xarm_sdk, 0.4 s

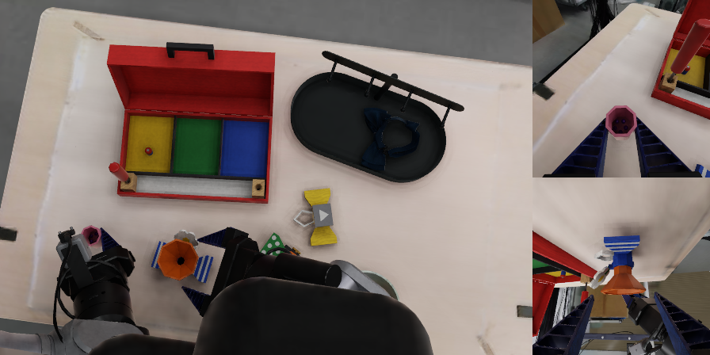R 180 135 100, 12 69 -71, -99 16 -1, 81. L 207 326 60, 70 40 -59, 51 -86 1, 34. Camera 137 10 1222, 18 2 -98, 14 -99 0
right.set_servo_cartesian([179.6, 135.0, 100.4, -179.2, 44.4, -98.6])
right.set_gripper_position(668)
left.set_servo_cartesian([206.5, 326.2, 60.2, 179.0, -53.7, 31.2])
left.set_gripper_position(277)

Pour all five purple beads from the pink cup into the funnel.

right.set_servo_cartesian([179.9, 107.2, 116.5, -179.1, 44.8, -98.7])
right.set_gripper_position(675)
left.set_servo_cartesian([231.6, 290.1, 93.3, 171.8, -48.0, 35.4])
left.set_gripper_position(0)
